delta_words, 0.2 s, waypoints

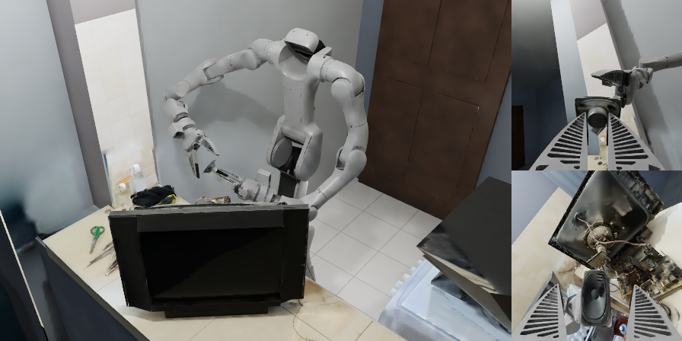R -190 1072 1605, 45 31 -84, -61 79 -4, 119. L -154 1098 1589, -90 -31 31, 25 23 94, 33. Camera 1347, 0 56 83, 100 0 0

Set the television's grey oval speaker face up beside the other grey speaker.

R up 1 tipleft 1 L left 10 up 10 away 6 tipnear 2 cw 1 close 10
